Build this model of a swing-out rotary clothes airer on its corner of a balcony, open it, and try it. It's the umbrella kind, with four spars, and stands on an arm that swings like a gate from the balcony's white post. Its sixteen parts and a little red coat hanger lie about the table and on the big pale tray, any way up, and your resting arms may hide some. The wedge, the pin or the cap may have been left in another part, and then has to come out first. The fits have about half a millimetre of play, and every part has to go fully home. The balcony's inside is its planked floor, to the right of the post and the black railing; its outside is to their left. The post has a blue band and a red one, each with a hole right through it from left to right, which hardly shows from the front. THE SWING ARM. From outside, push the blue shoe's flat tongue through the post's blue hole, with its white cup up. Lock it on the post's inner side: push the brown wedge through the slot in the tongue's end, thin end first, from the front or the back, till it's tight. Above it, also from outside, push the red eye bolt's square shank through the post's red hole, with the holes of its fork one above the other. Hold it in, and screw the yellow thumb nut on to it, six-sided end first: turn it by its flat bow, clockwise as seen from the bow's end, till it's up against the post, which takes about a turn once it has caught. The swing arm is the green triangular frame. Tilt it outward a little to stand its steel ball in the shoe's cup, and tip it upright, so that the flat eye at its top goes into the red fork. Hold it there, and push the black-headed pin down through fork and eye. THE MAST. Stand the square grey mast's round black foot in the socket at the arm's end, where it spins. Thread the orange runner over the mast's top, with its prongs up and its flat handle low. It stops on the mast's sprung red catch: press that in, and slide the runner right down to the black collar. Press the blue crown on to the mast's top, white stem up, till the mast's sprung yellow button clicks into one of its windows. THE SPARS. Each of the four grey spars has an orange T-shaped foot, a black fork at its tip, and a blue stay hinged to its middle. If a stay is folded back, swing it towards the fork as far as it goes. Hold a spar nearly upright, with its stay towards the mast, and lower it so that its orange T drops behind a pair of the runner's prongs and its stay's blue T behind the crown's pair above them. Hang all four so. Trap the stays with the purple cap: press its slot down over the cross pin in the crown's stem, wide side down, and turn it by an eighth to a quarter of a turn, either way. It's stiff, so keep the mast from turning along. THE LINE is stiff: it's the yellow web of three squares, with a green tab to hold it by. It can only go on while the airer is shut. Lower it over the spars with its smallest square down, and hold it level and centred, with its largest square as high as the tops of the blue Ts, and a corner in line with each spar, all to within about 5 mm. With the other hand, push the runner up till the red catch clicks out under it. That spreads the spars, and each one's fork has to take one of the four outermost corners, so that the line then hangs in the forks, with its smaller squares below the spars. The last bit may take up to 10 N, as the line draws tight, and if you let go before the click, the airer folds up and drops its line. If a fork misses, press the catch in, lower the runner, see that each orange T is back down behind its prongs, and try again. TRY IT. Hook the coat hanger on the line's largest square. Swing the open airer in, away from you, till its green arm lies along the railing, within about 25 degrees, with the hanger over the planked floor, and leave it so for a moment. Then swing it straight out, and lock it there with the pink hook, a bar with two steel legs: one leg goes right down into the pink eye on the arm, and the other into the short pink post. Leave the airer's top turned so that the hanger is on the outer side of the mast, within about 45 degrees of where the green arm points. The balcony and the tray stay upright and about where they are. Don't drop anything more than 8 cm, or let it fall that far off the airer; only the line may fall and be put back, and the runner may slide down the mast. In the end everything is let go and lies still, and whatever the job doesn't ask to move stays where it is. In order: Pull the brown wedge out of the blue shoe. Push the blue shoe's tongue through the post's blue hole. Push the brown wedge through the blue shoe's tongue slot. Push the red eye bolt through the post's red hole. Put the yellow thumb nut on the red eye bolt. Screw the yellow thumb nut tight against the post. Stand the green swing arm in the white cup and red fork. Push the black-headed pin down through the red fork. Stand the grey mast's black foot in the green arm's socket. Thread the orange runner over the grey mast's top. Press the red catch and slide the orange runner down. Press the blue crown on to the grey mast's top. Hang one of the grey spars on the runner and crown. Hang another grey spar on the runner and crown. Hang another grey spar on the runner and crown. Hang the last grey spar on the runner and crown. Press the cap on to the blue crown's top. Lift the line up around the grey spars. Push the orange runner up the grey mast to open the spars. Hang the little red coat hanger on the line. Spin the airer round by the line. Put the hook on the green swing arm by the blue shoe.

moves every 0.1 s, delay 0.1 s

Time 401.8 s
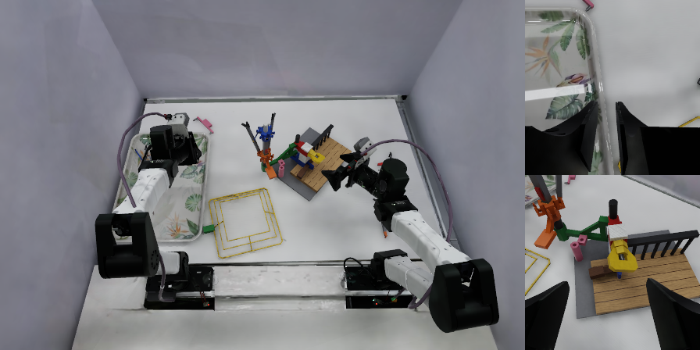C560 R555698377435516574575496566082 L445710396520559578598480490019

L463515497481500507500
L461515497480500508500
L460516495479500508500
L462513495480500508500
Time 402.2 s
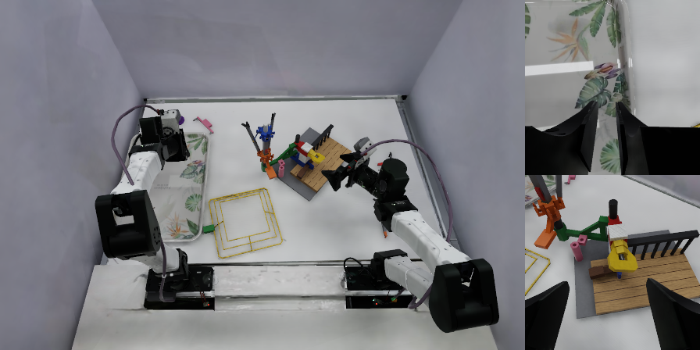C560 R555698377435516574575496566082 L434715398514572568599486495019

L458514494480498508500
L456515492478498509500
L459513492480498509500
L457514492478498509500
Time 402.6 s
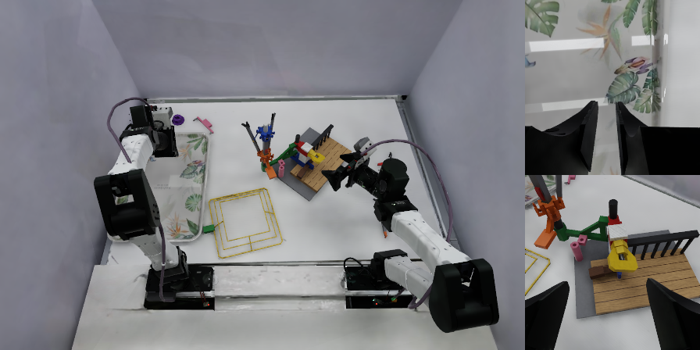C560 R555698377435516574575496566082 L422719400508583555600492498019

L456515489477497509500
L458512489478497508500
L456513488478497509500
L458511485477497508500
